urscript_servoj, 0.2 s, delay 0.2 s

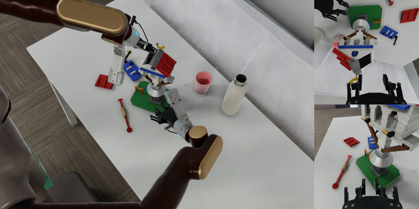R joints 72 30 -89 -51 57 -4 60, 531 -42 100, 5 87 -48, 100 -7 -2, 22. L joints -136 6 130 -74 -19 -5 -70, 549 81 326, 45 21 -87, -46 89 -3, 50. Camera 154 -519 1218, 30 39 -87, 80 -60 0
servoj([1.2534, 0.5297, -1.5602, -0.8887, 1.0007, -0.0754, 1.0420]) # right
rq_move(171) # right
servoj([-2.3708, 0.0968, 2.2682, -1.2872, -0.3299, -0.0942, -1.2293]) # left
rq_move(60) # left

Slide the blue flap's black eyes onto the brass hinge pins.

rq_move(166) # right
servoj([-2.3696, 0.2446, 2.3375, -1.4247, -0.2224, -0.1754, -1.1037]) # left
rq_move(56) # left
